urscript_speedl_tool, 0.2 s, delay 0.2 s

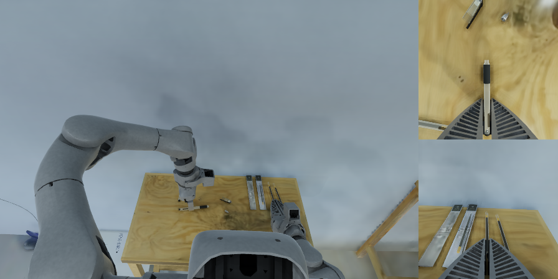R 283 927 595, -5 44 90, 100 1 5, 3. L -58 924 572, 3 100 1, 14 0 -99, 9. Camera 946, 1 69 72, 100 -2 0

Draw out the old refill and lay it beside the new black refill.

speedl(in_tool([0.000, 0.000, 0.000, 0.00, 0.00, 0.00]), a=5) # right
rq_move(255) # right
speedl(in_tool([0.000, 0.000, 0.000, 0.00, 0.00, 0.00]), a=5) # left
rq_move(243) # left
